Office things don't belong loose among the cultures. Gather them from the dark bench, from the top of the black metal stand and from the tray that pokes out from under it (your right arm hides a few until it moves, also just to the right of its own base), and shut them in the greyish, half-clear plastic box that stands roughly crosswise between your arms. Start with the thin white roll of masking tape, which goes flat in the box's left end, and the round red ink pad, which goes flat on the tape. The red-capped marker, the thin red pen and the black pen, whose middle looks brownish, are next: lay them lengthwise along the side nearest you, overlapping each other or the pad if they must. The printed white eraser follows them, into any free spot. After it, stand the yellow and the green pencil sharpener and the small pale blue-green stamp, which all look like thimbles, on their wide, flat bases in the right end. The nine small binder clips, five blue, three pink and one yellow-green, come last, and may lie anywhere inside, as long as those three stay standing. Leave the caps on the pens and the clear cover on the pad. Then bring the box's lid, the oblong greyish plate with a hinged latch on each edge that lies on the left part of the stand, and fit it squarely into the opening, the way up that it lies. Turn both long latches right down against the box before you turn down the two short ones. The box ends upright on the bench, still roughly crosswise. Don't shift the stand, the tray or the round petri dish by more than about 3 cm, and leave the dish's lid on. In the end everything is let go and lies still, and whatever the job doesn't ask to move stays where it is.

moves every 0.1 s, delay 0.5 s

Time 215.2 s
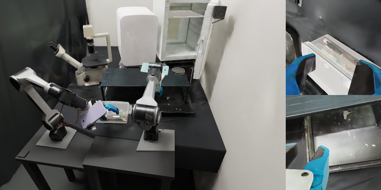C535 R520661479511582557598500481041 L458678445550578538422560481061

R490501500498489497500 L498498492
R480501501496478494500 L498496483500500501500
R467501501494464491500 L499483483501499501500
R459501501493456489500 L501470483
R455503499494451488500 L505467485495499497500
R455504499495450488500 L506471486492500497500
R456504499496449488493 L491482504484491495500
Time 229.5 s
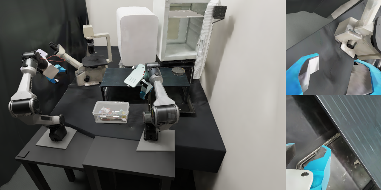C535 R506661478491581558557456570049 L369647501497568574556440558052

done
